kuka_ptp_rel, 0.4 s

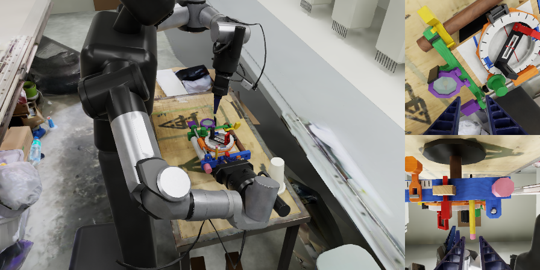R joints -25 -60 32 -79 -138 81 -19, 274 -147 144, -17 92 -35, -98 -18 -1, 18. L joints -82 54 -61 -110 99 88 31, 287 69 190, -14 -17 -98, -27 -94 20, 31. Camera 113 -981 905, 9 78 -62, 99 -12 0

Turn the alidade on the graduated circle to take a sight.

R: GRIP(18.0)
L: PTP_REL {A1 -8.64, A2 -15.49, A3 -6.88, A4 -1.21, A5 -9.12, A6 3.78, A7 0.42}
L: GRIP(31.7)
